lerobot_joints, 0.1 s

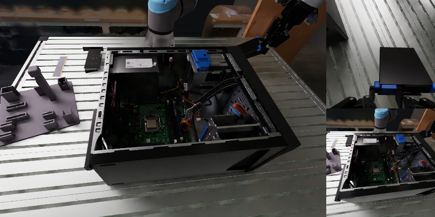R joints 135 -86 113 -105 -95 -22, 224 376 137, -9 -21 -97, -91 41 -1, 39. Camera 755 -111 474, -60 13 -79, 12 99 7
{"j1.pos": 134.5, "j2.pos": -86.5, "j3.pos": 113.1, "j4.pos": -105.4, "j5.pos": -94.6, "j6.pos": -21.6, "grip.pos": 45}

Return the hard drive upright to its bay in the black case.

{"j1.pos": 132.3, "j2.pos": -100.7, "j3.pos": 112.0, "j4.pos": -103.4, "j5.pos": -91.1, "j6.pos": -18.8, "grip.pos": 0}
